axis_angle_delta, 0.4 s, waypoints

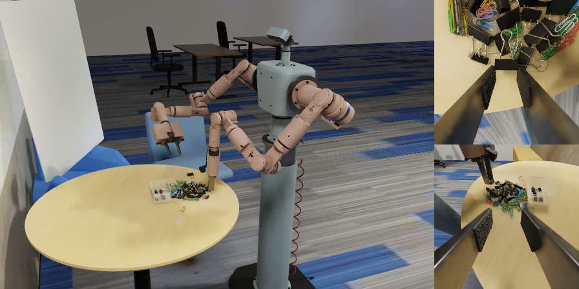R 491 -186 114, -4 84 -54, 100 4 0, 42. L 393 78 37, 5 -6 -100, -32 -95 4, 31. Camera 956 1671 856, -33 -88 -34, -94 35 0

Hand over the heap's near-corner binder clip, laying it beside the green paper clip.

right position: 0.0 -0.1 -0.1; rotation: -0.43 0.87 -0.23 0.6; gripper: 4.1
left position: 3.9 -7.3 2.6; rotation: -0.45 -0.38 -0.81 37.6; gripper: 2.4
